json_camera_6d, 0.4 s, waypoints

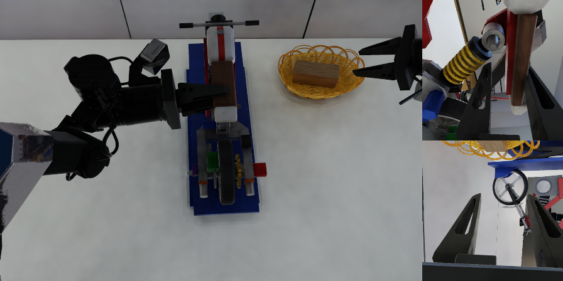R 276 -142 686, -77 -3 64, -37 83 -41, 46. L 12 -67 579, 99 -11 4, -1 -35 -94, 31. Camera 684, 0 -45 -89
{"right": {"position": [0.276, -0.142, 0.686], "rotation": [0.524, 0.556, 0.645, -0.374, 0.831, -0.412], "gripper": 0.046}, "left": {"position": [0.012, -0.067, 0.579], "rotation": [-0.120, -0.931, 0.345, -0.006, -0.347, -0.938], "gripper": 0.031}}

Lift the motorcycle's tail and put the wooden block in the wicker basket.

{"right": {"position": [0.276, -0.142, 0.686], "rotation": [0.528, 0.557, 0.641, -0.372, 0.830, -0.415], "gripper": 0.046}, "left": {"position": [0.007, -0.079, 0.568], "rotation": [-0.135, -0.924, 0.359, -0.001, -0.362, -0.932], "gripper": 0.030}}
